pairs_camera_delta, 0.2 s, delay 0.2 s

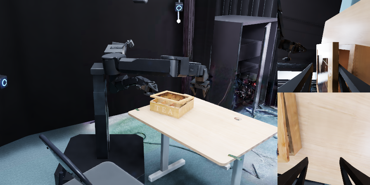R 384 13 1722, 9 88 47, 80 21 -56, 59. L 117 6 1926, 46 45 -76, -27 89 36, 45. Base. Camera 785, 0 -94 -34

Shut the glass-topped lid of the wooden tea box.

R: position x=+0 y=+0 z=+0 grip=+1 | L: position x=-22 y=+9 z=+15 rotation rx=+0.5 ry=+0.6 rz=+0.4 grip=-1
